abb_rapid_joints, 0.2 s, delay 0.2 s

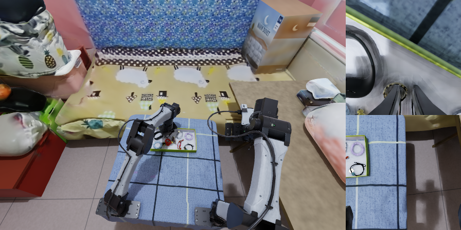R joints -14 76 99 -84 -6 -12, 273 -277 328, 49 -1 -87, 0 -100 1, 98. L joints -24 143 121 -71 0 -59, 428 41 16, -4 3 -100, 57 -82 -5, 14. Camera -93 -17 869, 63 3 -78, 8 -100 2
T_ROB_R: MoveAbsJ [-13.8,76.3,98.7,-83.6,-6.4,-12.1], vmax, fine, tool0;
T_ROB_R: g_MoveTo 98.2;
T_ROB_L: MoveAbsJ [-24.0,142.7,121.4,-71.5,-0.2,-58.7], vmax, fine, tool0;
T_ROB_L: g_MoveTo 13.7;

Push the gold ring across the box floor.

T_ROB_L: MoveAbsJ [-23.8,141.4,124.2,-74.6,-0.5,-57.4], vmax, fine, tool0;
T_ROB_L: g_MoveTo 12.7;
